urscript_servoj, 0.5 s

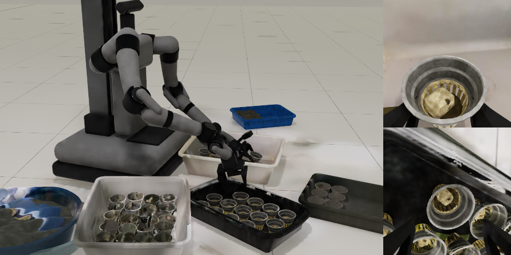R joints -34 36 -55 -82 -26 21 -45, 513 -154 96, 27 13 -95, 95 14 28, 66. L joints 7 32 -20 -82 28 -2 6, 488 246 32, 87 -7 -49, -8 -100 0, 47. Camera 890 -1644 893, -33 88 -34, 94 35 0
servoj([-0.5917, 0.6214, -0.9643, -1.4226, -0.4548, 0.3623, -0.7922]) # right
rq_move(67) # right
servoj([0.1137, 0.5536, -0.3445, -1.4299, 0.4859, -0.0360, 0.1022]) # left
rq_move(122) # left

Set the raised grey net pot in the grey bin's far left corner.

servoj([-0.5553, 0.4769, -0.8795, -1.1882, -0.5583, 0.2396, -0.7691]) # right
rq_move(66) # right
servoj([0.1197, 0.5604, -0.3438, -1.4409, 0.4871, -0.0357, 0.1126]) # left
rq_move(62) # left
